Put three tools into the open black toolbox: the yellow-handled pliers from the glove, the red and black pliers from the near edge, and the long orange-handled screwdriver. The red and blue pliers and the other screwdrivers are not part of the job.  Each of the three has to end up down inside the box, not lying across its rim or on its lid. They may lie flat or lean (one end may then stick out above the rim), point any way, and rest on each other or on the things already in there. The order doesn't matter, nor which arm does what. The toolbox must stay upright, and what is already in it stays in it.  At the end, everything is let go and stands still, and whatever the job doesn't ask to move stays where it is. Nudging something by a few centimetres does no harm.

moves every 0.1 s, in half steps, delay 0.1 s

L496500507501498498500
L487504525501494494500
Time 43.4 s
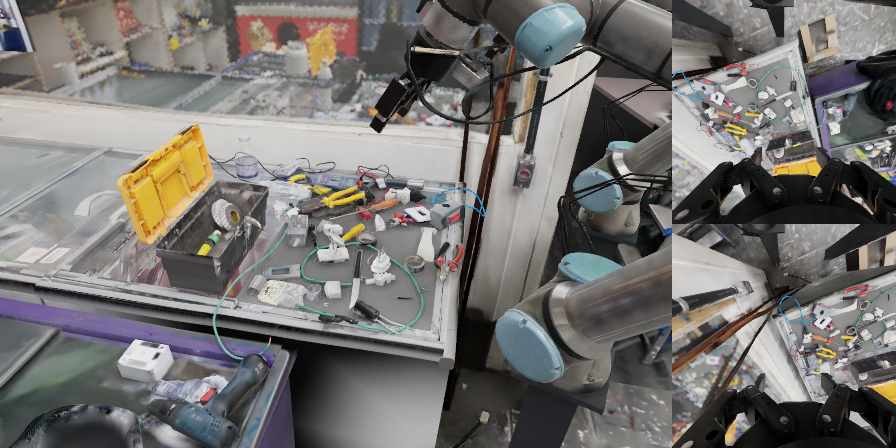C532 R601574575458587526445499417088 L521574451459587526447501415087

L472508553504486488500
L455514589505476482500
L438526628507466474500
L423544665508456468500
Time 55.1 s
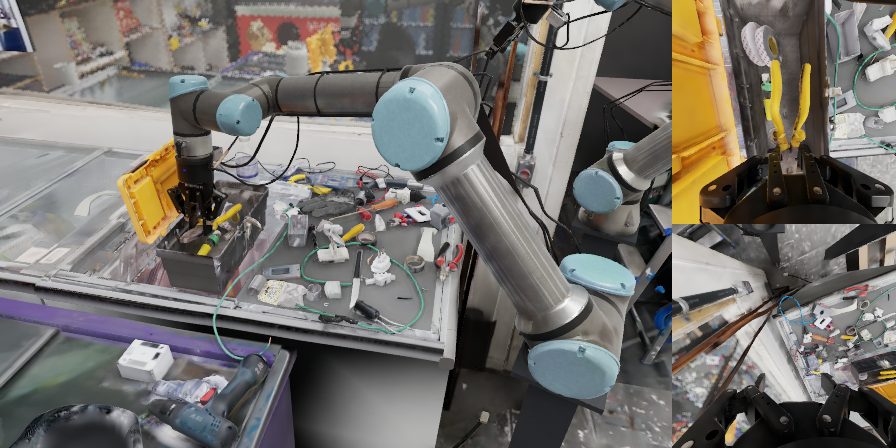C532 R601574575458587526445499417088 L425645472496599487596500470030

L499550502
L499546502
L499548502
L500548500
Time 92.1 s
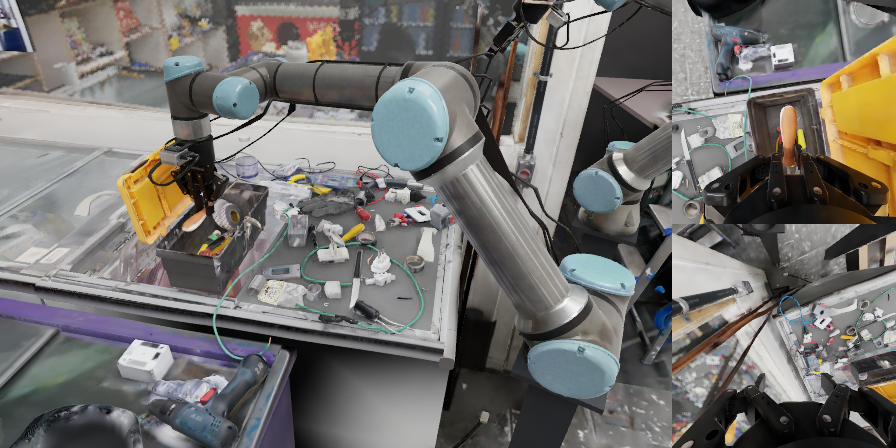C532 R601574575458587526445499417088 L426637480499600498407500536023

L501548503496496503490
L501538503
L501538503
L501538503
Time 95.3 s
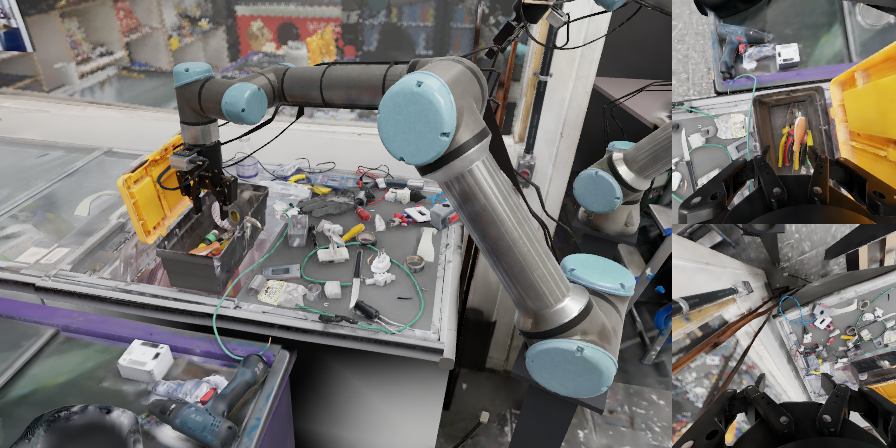C532 R601574575458587526445499417088 L431638480499600496406500535070

L607368477500500500511
L587394480500500500511
L564424486
L537456490
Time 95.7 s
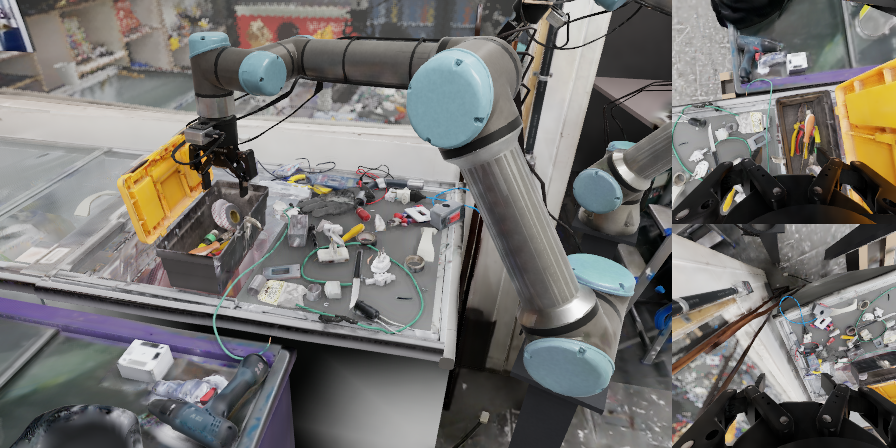C532 R601574575458587526445499417088 L440625478499600496406500535087

L521476495
L511488497
L505494498
hold
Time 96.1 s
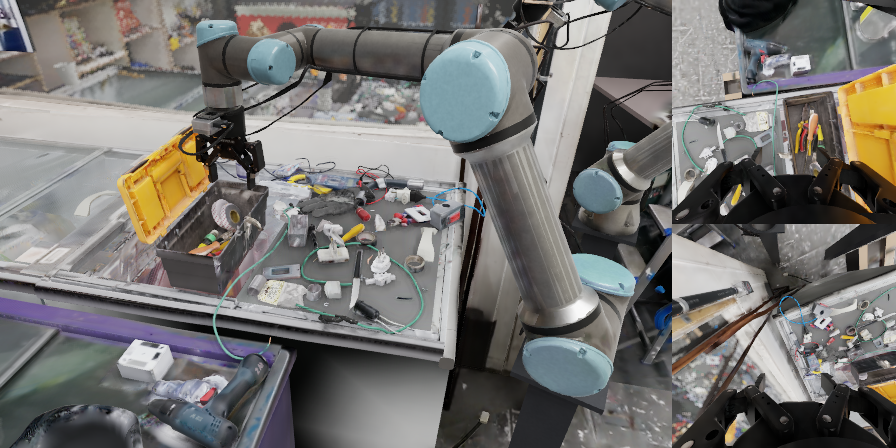C532 R601574575458587526445499417088 L445620477499600496406500535087

hold
L497502501
L496504500
L497504501
L496502500
L497502501
hold
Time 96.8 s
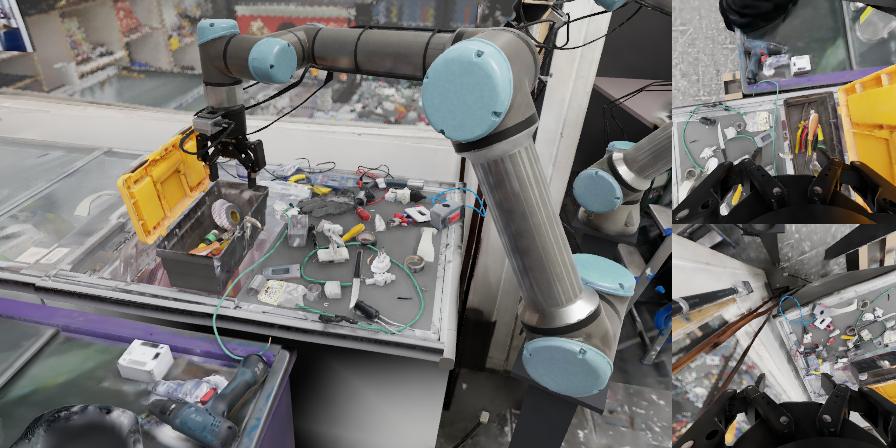C532 R601574575458587526445499417088 L445619477499600496406500535087

hold
hold
hold
hold
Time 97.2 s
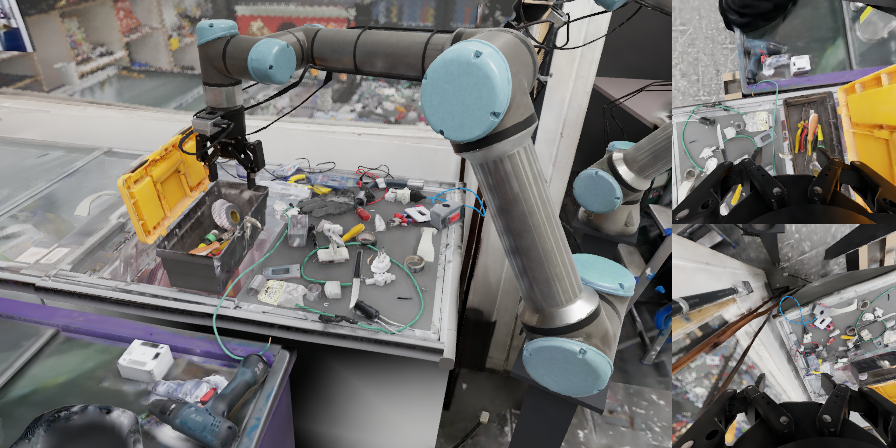C532 R601574575458587526445499417088 L445620477499600496406500535087

hold
hold
hold
hold
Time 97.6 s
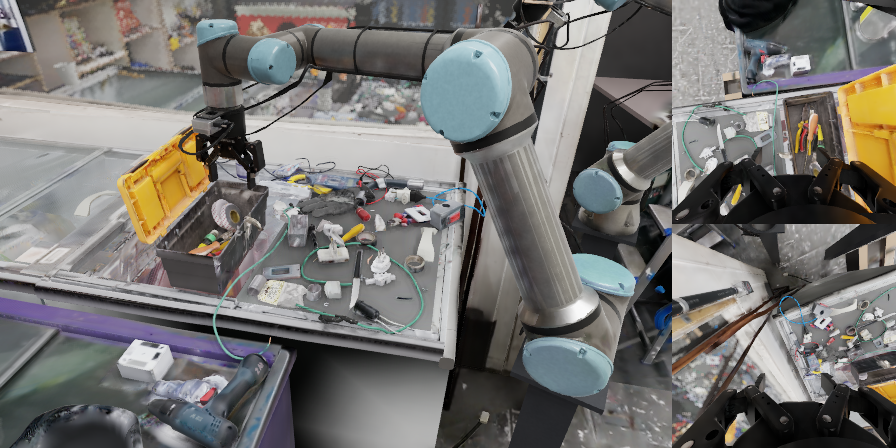C532 R601574575458587526445499417088 L445620477499600496406500535087

hold
hold
hold
hold
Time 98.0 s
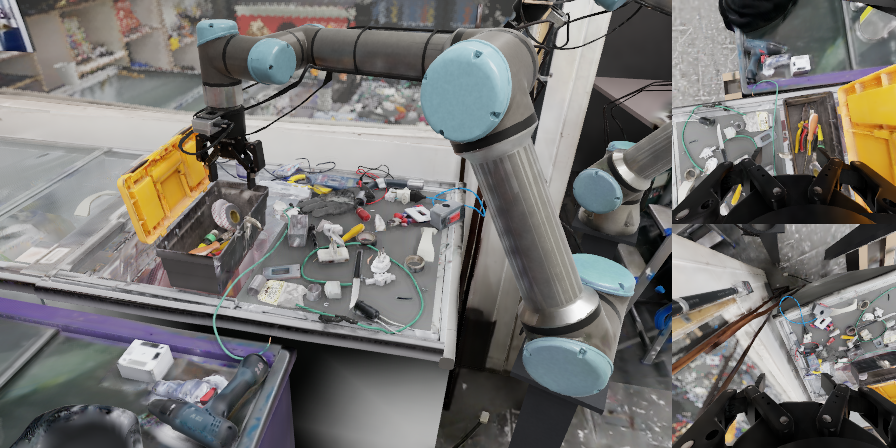C532 R601574575458587526445499417088 L445620477499600496406500535087

done
